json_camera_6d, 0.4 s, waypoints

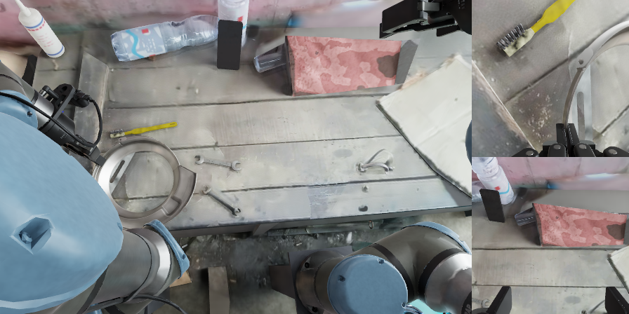R 262 -190 443, -10 -14 98, 99 -7 10, 87. L -339 8 731, 33 49 81, 84 24 -49, 5. Camera 765, 5 -34 -94
{"right": {"position": [0.262, -0.190, 0.443], "rotation": [-0.053, -0.988, -0.148, 0.993, -0.068, 0.096], "gripper": 0.087}, "left": {"position": [-0.339, 0.008, 0.731], "rotation": [0.430, -0.838, 0.336, 0.842, 0.238, -0.485], "gripper": 0.005}}

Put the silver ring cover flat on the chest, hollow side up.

{"right": {"position": [0.262, -0.190, 0.443], "rotation": [-0.053, -0.988, -0.148, 0.993, -0.068, 0.096], "gripper": 0.088}, "left": {"position": [-0.339, 0.011, 0.739], "rotation": [0.431, -0.838, 0.335, 0.840, 0.237, -0.488], "gripper": 0.000}}
